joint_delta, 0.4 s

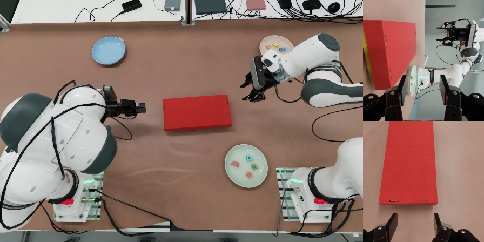R joints 106 -54 -86 -149 -55 143 -30, 381 -239 177, 0 46 -89, 100 4 3, 60. L joints 94 -46 -112 -160 -125 61 67, 325 213 152, 7 -99 -12, 1 -12 99, 49. Camera -12 26 938, 33 2 -94, -1 -100 -2

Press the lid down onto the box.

R490497507478525497481501 L500500500500500500500501
